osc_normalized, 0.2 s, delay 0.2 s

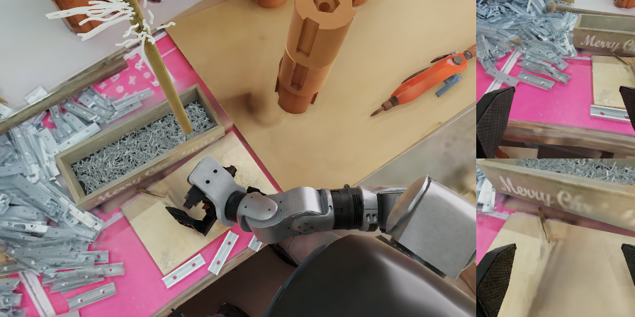R 278 -42 52, 83 20 -52, 10 -97 -20, 82. L 163 150 124, 95 -12 -31, -13 -99 -2, 82. Camera 119 16 756, 17 -21 -96, -79 -62 0

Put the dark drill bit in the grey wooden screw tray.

[0.061, 0.053, 0.012, -0.116, 0.022, 0.057, -1.00, 0.000, 0.000, 0.000, 0.000, 0.000, 0.000, -1.00]
